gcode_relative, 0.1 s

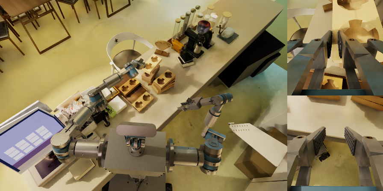R 418 -299 229, 27 42 -87, 83 -55 -1, 38. L 813 6 220, 64 -31 -70, -52 -85 -10, 10. Camera -162 -34 1406, 48 2 -87, 7 -100 2

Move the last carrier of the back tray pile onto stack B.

T1 G91 G1 X0.0 Y0.0 Z0.0 A0.0 B0.0 C0.0 S40.2
T2 G91 G1 X1.0 Y-0.4 Z-3.4 A-0.1 B-0.5 C0.6 S6.6
